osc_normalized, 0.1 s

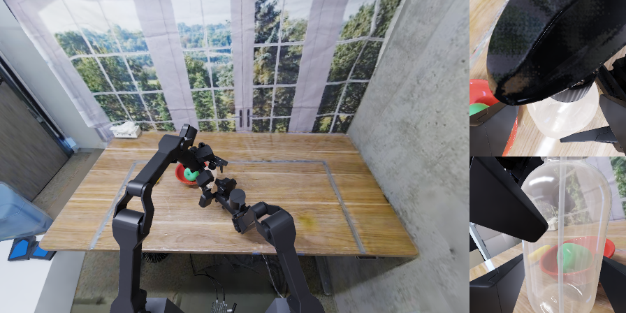R 462 74 115, 70 71 8, 69 -64 -33, 58. L 469 69 163, 22 -45 -87, -89 -46 0, 75. Camera -64 -42 797, 71 0 -71, 0 -100 0

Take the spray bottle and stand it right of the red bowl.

[-0.001, 0.002, 0.001, 0.000, 0.000, 0.000, 0.58, -0.020, 0.037, 0.059, 0.003, -0.001, 0.012, -0.76]
